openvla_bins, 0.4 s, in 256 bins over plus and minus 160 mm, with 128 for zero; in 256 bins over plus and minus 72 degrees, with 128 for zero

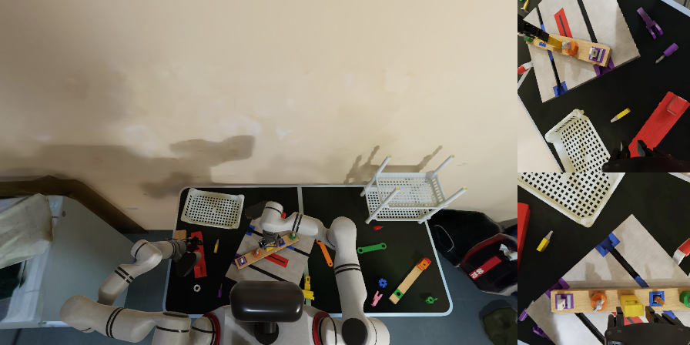R 43 294 1184, 0 50 87, 90 -38 22, 38. L -247 298 1187, 30 17 94, -63 77 7, 18. Camera 1329, 0 -50 -87

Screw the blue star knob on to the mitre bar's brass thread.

128 122 117 128 128 128 159 128 128 128 128 128 128 71
